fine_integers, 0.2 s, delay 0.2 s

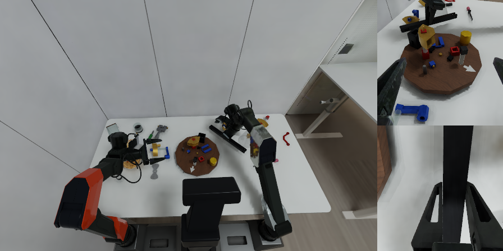R 446 -192 45, 18 18 -97, 69 -73 0, 22. L 298 150 186, 24 -95 -19, -97 -24 1, 91. Camera -75 21 831, 62 0 -79, -3 -100 -2
44619,-19245,4496,-28074,-11186,-3636,2176,29814,14980,18610,15439,-11963,12693,9107

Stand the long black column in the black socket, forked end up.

43329,-18778,7755,-27898,-14605,-4763,0,26143,13525,18992,17165,-10492,14162,9160
